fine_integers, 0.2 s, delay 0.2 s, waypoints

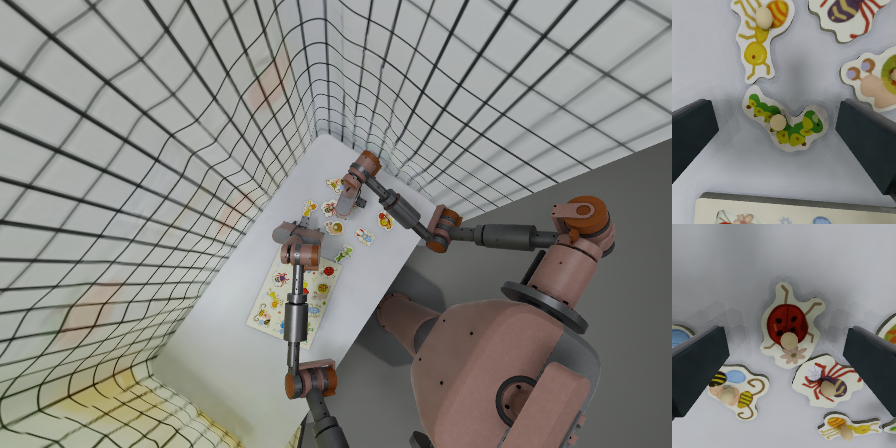R 492 -221 28, 0 -1 -100, -20 98 -1, 78. L 559 -67 36, 11 -34 -93, -95 -31 0, 77. Camera 398 -6 1213, 7 -11 -99, -83 -57 0
49248,-22145,2819,-3157,31252,-187,7782,55921,-6661,3640,23460,-16995,4329,7687

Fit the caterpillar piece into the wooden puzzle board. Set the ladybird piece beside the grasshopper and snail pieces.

49425,-21928,1860,-3279,31284,-121,1686,55781,-6608,1920,23420,-17043,4146,1677
